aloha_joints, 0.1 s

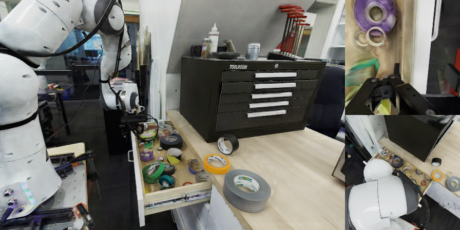R joints 27 43 12 -121 -27 162 -16, 388 367 -61, -2 0 -100, -98 21 2, 62. Camera 177 -537 448, 44 82 -36, 88 -47 2
[0.479, 0.752, 0.208, -2.120, -0.473, 2.827, -0.279, 0.74]

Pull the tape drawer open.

[0.500, 0.754, 0.186, -2.116, -0.488, 2.843, -0.261, 0.70]
